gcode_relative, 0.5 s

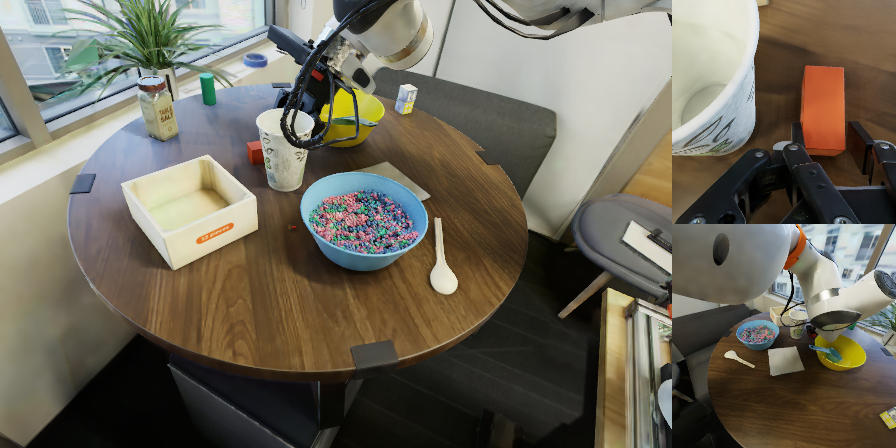R 805 34 21, 26 55 -79, 90 -44 -1, 37. Camera 421 514 392, 33 -66 -67, -85 -52 10

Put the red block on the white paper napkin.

G91 G1 X-0.4 Y0.4 Z0.4 A0.1 B-0.3 C0.2 S0.1
